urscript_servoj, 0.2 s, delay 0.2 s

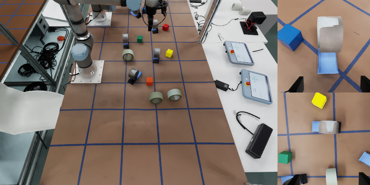R joints 89 -89 91 -92 -85 0, 506 -222 328, -2 9 -100, -2 -100 -9, 88. L joints -19 -83 -140 -67 61 123, 331 523 94, 35 -43 -83, -74 -67 4, 88. Camera 430 -1154 989, -1 50 -86, 100 0 -1
servoj([1.5554, -1.5503, 1.5899, -1.6103, -1.4752, 0.0080]) # right
rq_move(0) # right
servoj([-0.3371, -1.4509, -2.4364, -1.1616, 1.0640, 2.1442]) # left
rq_move(0) # left

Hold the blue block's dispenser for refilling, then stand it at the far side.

servoj([-0.2959, -1.4470, -2.4618, -1.1531, 1.0434, 2.2135]) # left
